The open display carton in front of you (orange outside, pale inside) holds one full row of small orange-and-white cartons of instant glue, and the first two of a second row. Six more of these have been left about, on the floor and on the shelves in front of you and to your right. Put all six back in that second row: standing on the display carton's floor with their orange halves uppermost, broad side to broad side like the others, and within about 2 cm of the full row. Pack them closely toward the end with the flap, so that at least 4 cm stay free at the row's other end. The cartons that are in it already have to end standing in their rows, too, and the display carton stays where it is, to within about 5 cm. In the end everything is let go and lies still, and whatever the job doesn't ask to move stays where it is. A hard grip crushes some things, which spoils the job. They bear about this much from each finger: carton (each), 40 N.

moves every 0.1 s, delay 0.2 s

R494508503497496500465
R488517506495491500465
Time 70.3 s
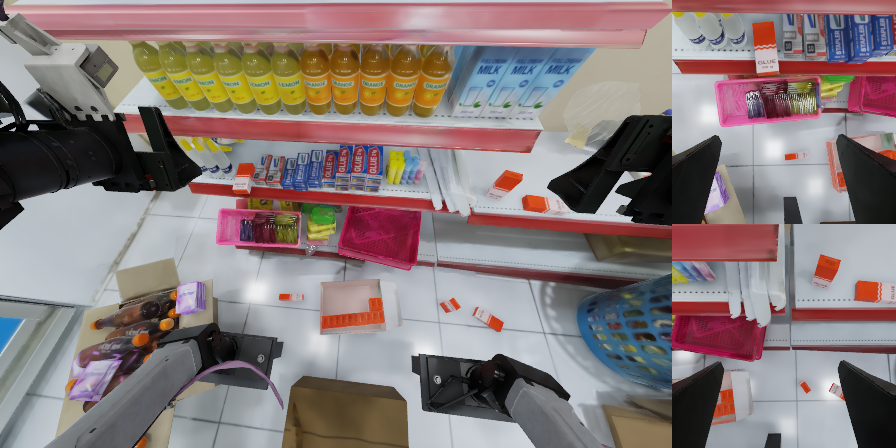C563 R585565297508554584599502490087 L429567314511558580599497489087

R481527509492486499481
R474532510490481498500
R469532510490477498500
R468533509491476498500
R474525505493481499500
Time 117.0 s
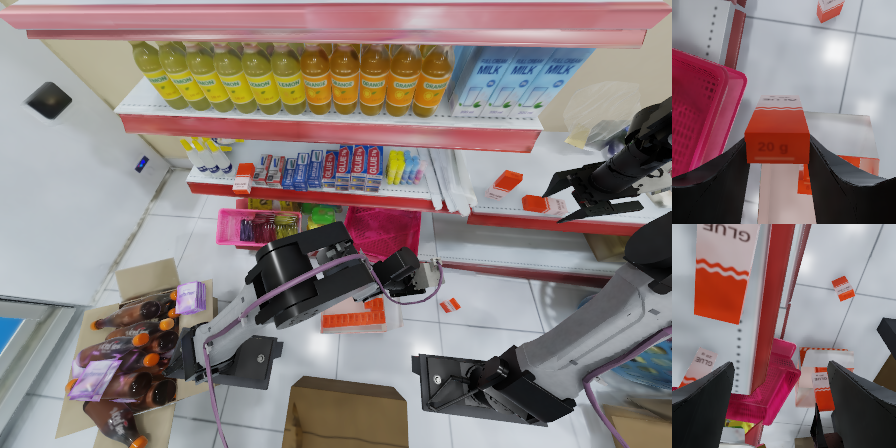C563 R632624320522598502505501400070 L547674288571569513508509401040

R520508513496512486500 L456526487495504512500
R516509509496510489500 L464521488495504510500
R515510508496510488500 L464521488495504509500
R517509509496511487500 L459524485495504510500
R518509511496512486500 L453529483494504512500
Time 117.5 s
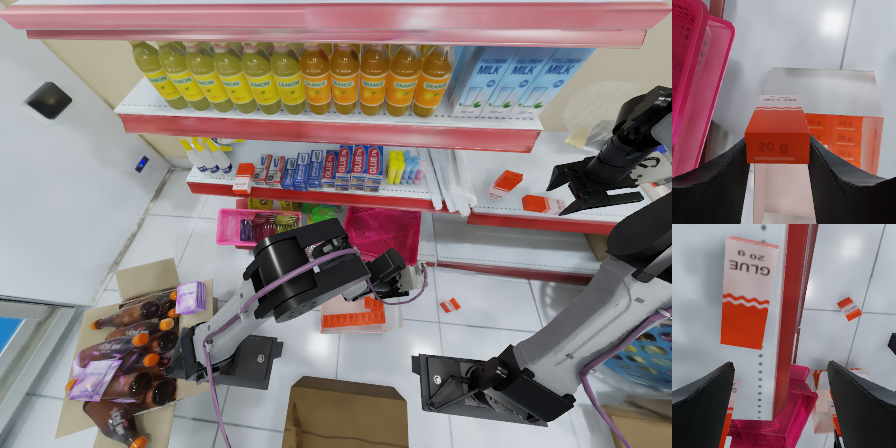C563 R636624324533594498497499400070 L537680287565576510507508401040

R515509508496510488500 L459526484494504510500
R514509506497509489500 L462524484494504510500
R514508505497509489500 L462525482493504510500
R513508505497508490500 L462525480493504510500
R511510505497507491500 L464525481493503510500
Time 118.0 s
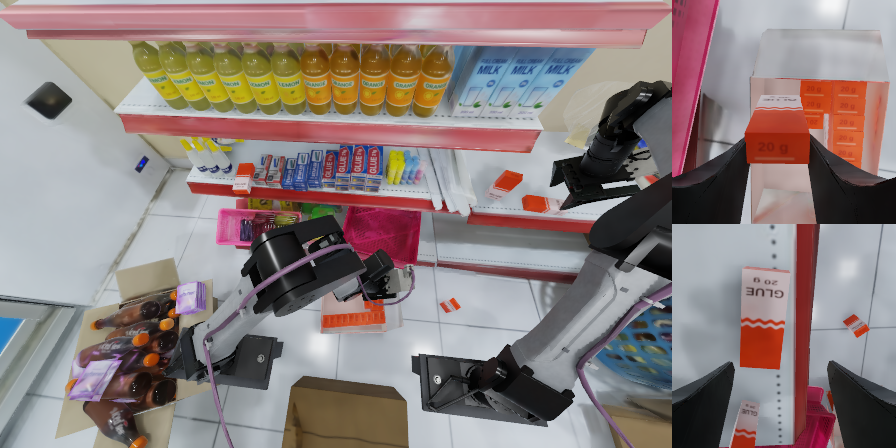C563 R640624328544589493487498401070 L528684286559581508505507400041

R510510503498506492500 L466524481493503509500
R509510502498505493500 L468523482493503509500
R509509502498505494500 L469522482493503508500
R509510503498505494500 L470521482494502508500
R508510504498505494500 L470520481494502508500
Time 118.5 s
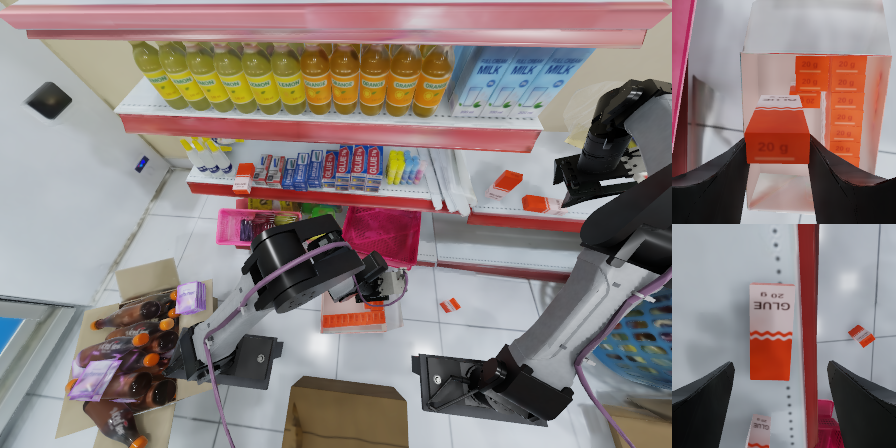C563 R642624329550586490482498402070 L522687285554584506503505400041

R507510503497504494500 L470520482494502508500
R506510502498504495500 L473519484494502507500
R506510501498503496500 L475518484494502507500
R506510500498503497500 L476516485494502506500
R505510500498502497500 L477516485494502506500
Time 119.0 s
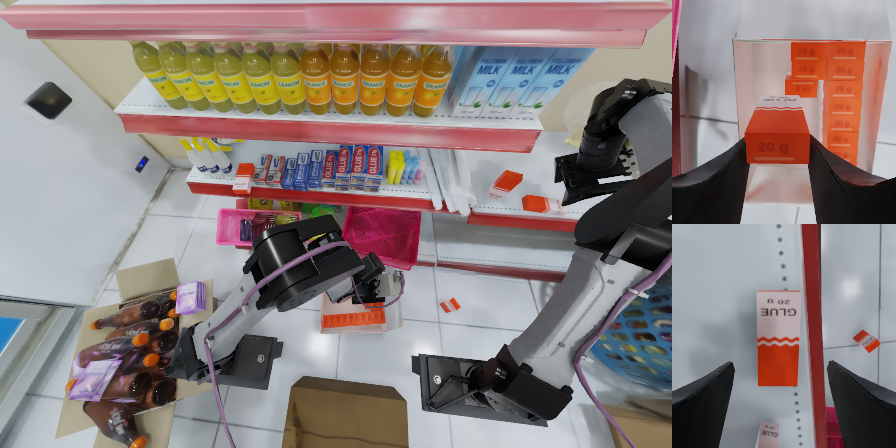C563 R643624331553584488480499402070 L519689284552585505503504400041

R505510500498502497500 L477516484494502506500
R505510499497502497500 L478515484494502506500
R504510500498502498500 L482513486495502505500
R503506501 L490507492497501502500
R502500502 L497502497
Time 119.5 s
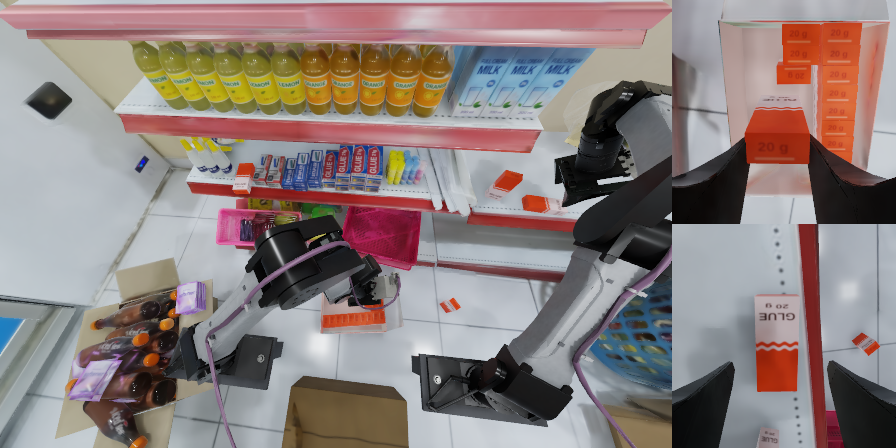C563 R644626330554583486478497402070 L514693281548588501502500400041

R501496502
R500497501
hold
hold
hold
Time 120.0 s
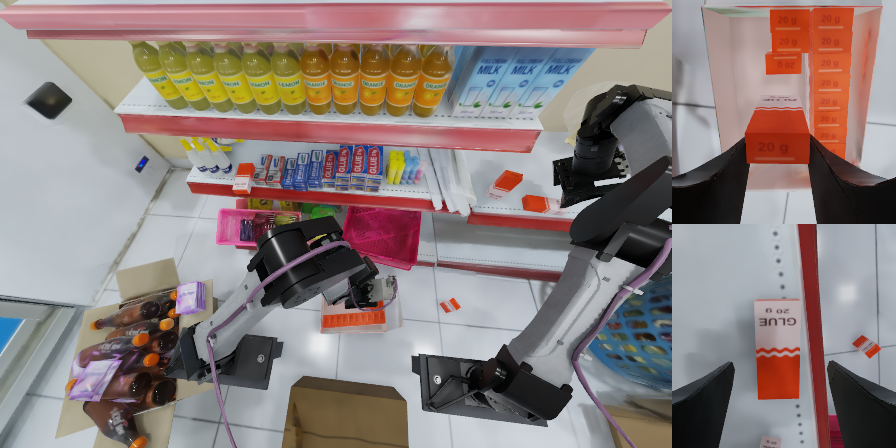C563 R644627331555582485477498403070 L513693280547588500501499400041

L501510501
L502520500
L501529500
L506529503
L512527505502500497500
L514526505502500497500
L513528503
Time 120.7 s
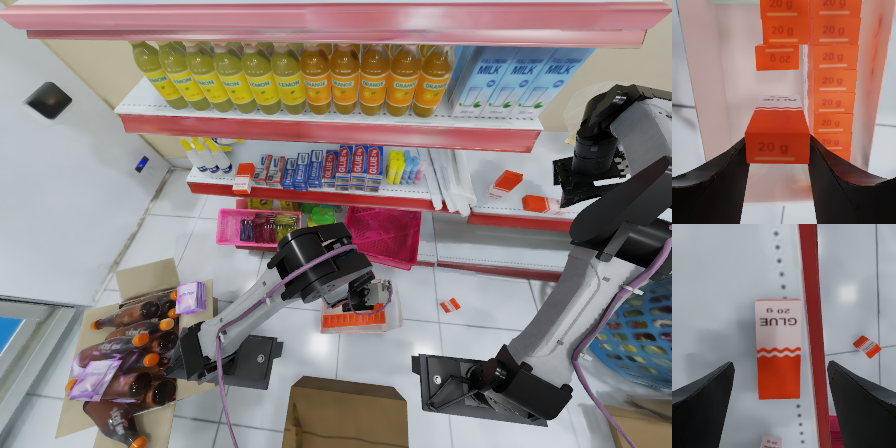C563 R644627331555582485478498403070 L511703279546589499501498400041

L513529502
R502511500 L513526502
R504520501 L513522501
R504521498 L514515501
R504520496 L516508500
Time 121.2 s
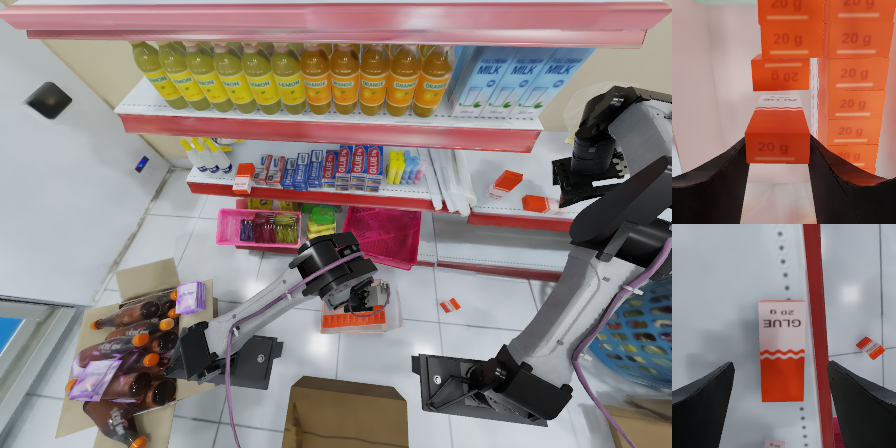C563 R645629332555582487477499403070 L512717280547588499501499400041

R504520495 L517503499
R504519494498501501500 L516501499
R504518494 L514501499
R504516494 L512502499
R504516494 L512502499
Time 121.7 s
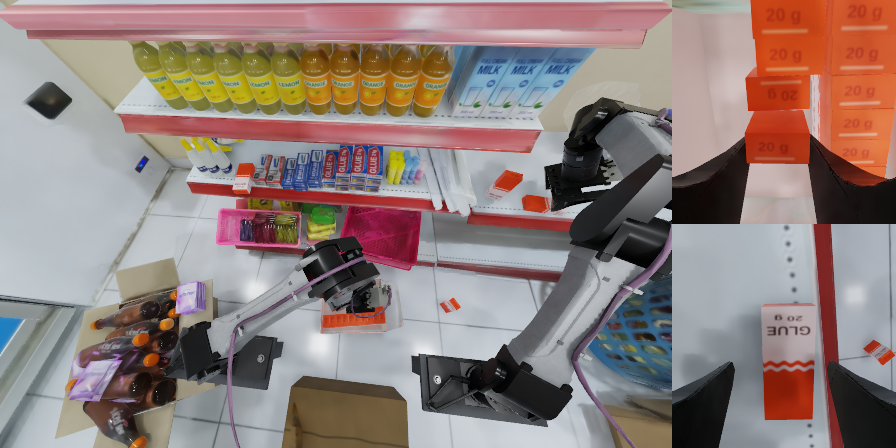C563 R645634332556582487477500403070 L515720279548588499500499400041

R504517494497500501500 L512502499
R505518493497500501500 L512501499
R505517493497500501500 L511501500
R504515492496500502494 L510500500
R504512492496500502494 L508500500
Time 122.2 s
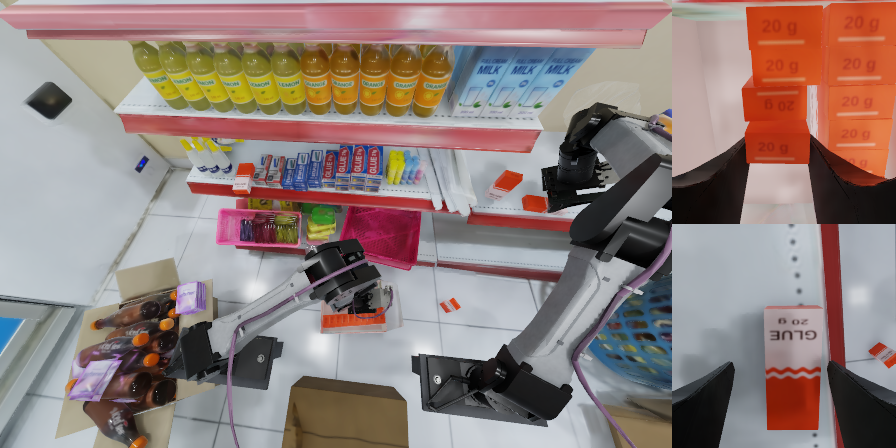C563 R646638333556582488477502403070 L516721279548588499500499400041

R504511492496500502488 L508500500
R504511492496500502488 L507500499
R504511492496500502488 L508500499
R504510493497500501488 L506500499
R504507495498501501488 L503500500
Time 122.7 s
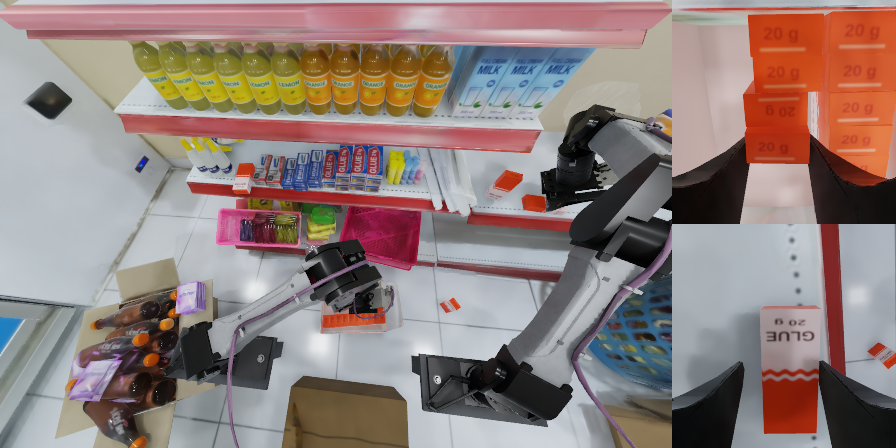C563 R646639332556582487478500402052 L518721279548587500501500400041

R502502497499501500488
R501501499500500500488
R501500501500500500488
R500500500500500500488
R501500501500500500494
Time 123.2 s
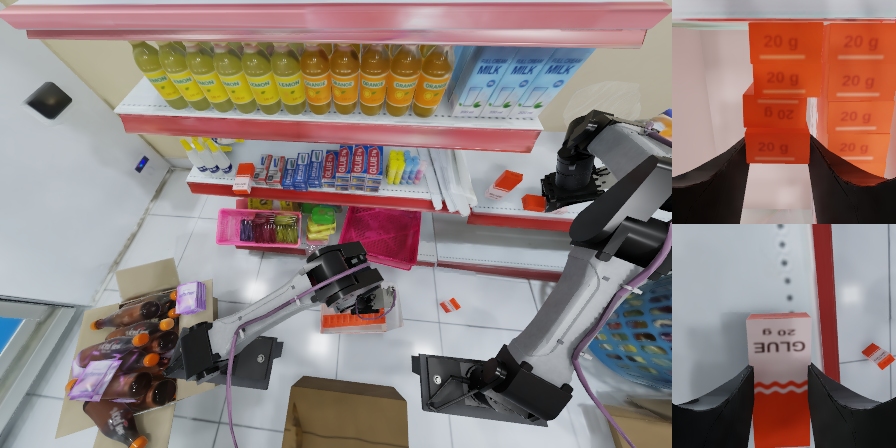C563 R647640331555582486477498403035 L518721279548588501502500400041

R501500500500500500494
R501500501500500500494
R500500500500500500504
hold
hold
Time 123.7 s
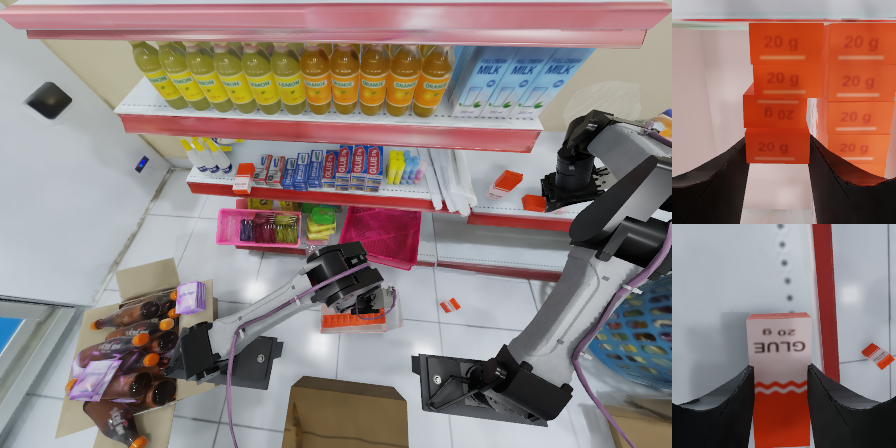C563 R647640331555582486477498403035 L518721279548588501502500400041

R500492500 L500500501500500500514
R499483501 L500500501500500500510
R496470503 L500500501500500500506
R493460506502500499500 L499500502
R483464501501498504500 L499493502
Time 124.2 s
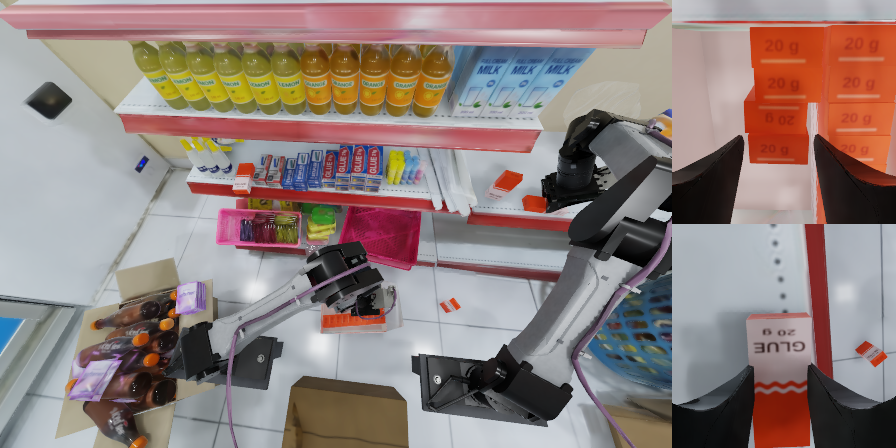C563 R646638329554583483478494403035 L519721279548588501502500400051

R473473496500497510500 L500485502
R465487488499495516500 L501472502
R462489488501494518500 L505459503
R469487492503494514500 L513460508502500496500
R469488490504494513500 L524456510502499491500
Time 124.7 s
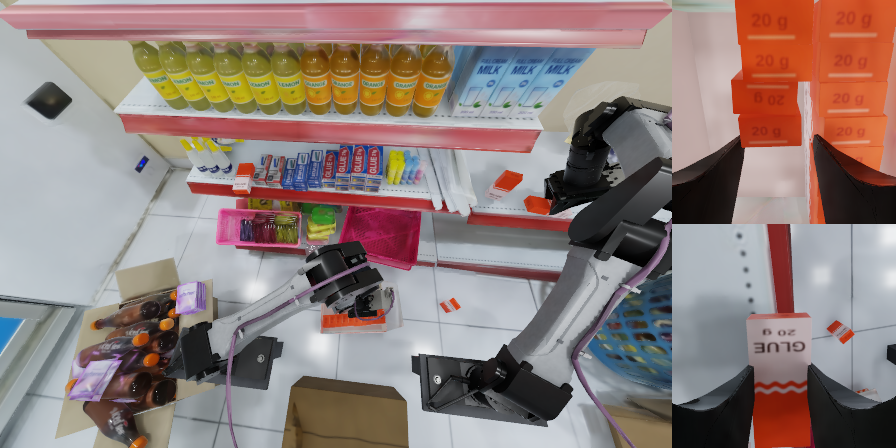C563 R638635323541588477481483403035 L514718277544590499502498400051

R469491486504493513500 L524455507501497490500
R471493486504494512500 L523457505501497490500
R473495485504494512500 L531454506501496487521
R473500482504495512500 L535452504500496486521
R473504479504495513500 L535450502500495485511
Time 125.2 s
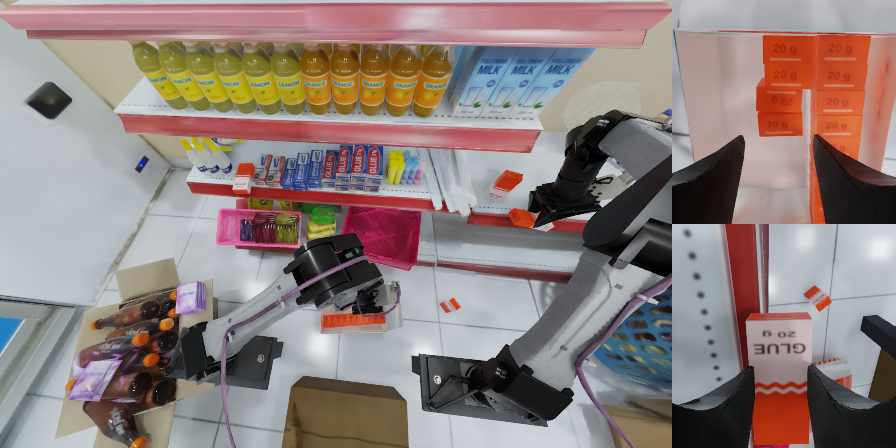C563 R628638316527593477491478403035 L521706280552586502504500400060

R480497487505496509500 L528459502499496488500
R479495488505496509500 L528461501499496488500
R476498487506496509500 L530460502499496487500
R471503481505495511500 L536454501500496485500
R477499486505496509500 L530459502500497487500
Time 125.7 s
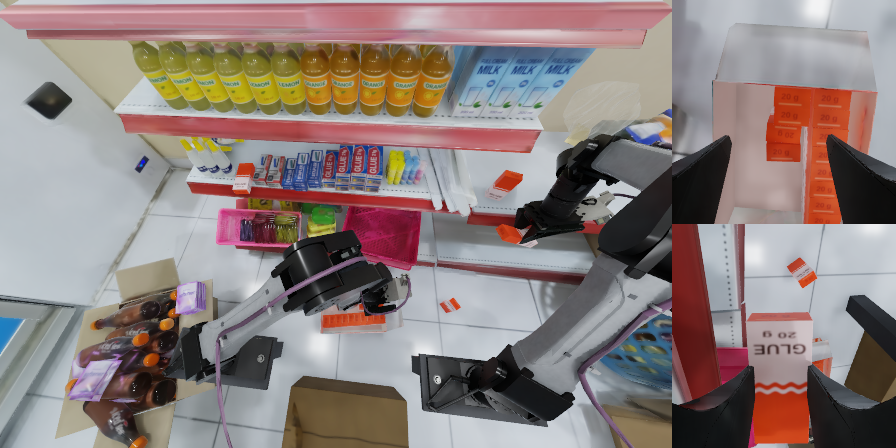C563 R620645308515596476498476403035 L530695281561579505509500400072

R476500488505496509500 L530457502500496487500
R474503490507496509500 L531456503500495486500
R469506486506496511500 L536451503500495484500
R475501490506497509500 L530457504501495487500
R474502491506497509500 L530455506501495486500
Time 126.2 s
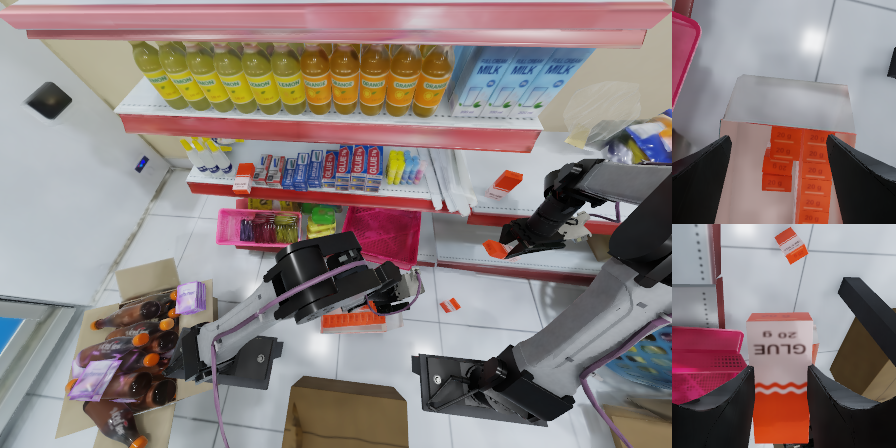C563 R610654299503597476507476403035 L542683280573568508513498401072

R473504492507497509500 L533451507501494485500
R468508488506496510500 L538444508501493483500
R474503492506497508500 L534449508502495485500
R472503492506496508500 L534448509502495484500
R469506492507496508500 L534448509502494484500
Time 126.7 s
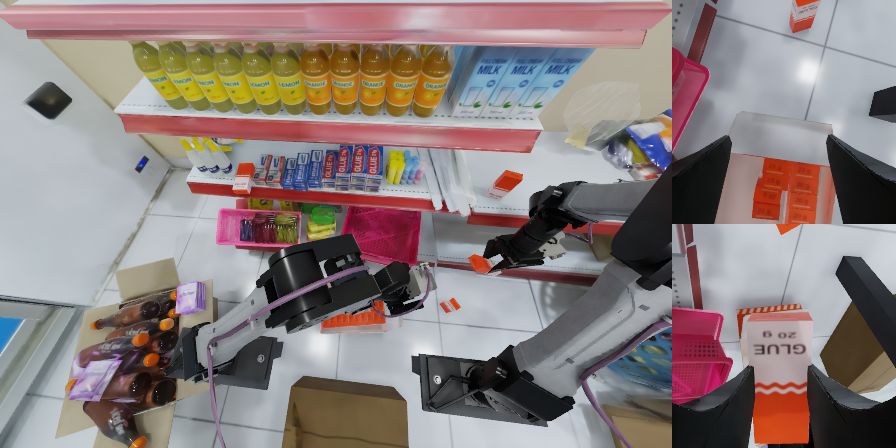C563 R601662292492597476512478403035 L550674280580559511518495402072

R465508488506495510500 L535446508502494483500
R470502493506496508500 L531450507502495485500
R473500496506496507500 L526453507501496486500
R475500497506496506500 L522458508501496488500
R475499496505496506500 L520459507501496489500
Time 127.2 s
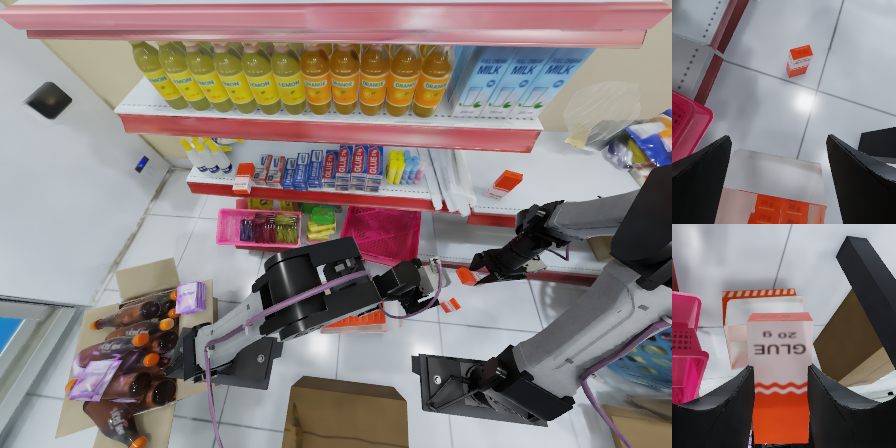C563 R592668286484597479517482403035 L558665281586549515521492402072

R477498497505496506500 L520459507502497489500
R480497499505497505500 L520459506503497489500
R482497499505497505500 L519461506503498489500
R483496499504497504500 L517463506502498490500
R484497500504497504500 L517463506502498491500
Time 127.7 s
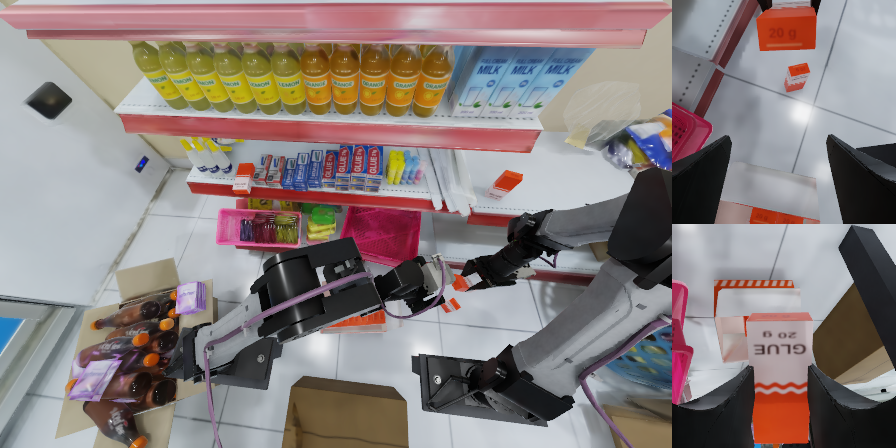C563 R587671282481596480520484403035 L561662281588545516523491403072

R484497500504498504500 L517463506502498491500
R484498499504498504500 L517463506502498490500
R485497499503498504500 L515464506502498491500
R487495500503498503500 L513466505502498492500
R488495502503498503500 L513467506503498492500
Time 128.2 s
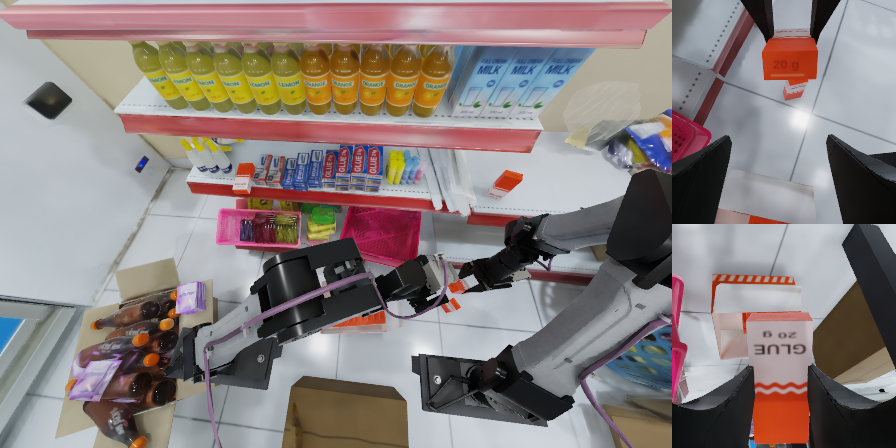C563 R585672281479596481521486403035 L562660281589543517523490403072

R489495502503498503500 L513467505503499492500
R489495503503498502500 L512468505503499492500
R490495503503498502500 L513467505503499492500
R492494503502499502500 L510472505502499494500
R497494504 L507483503501499496500
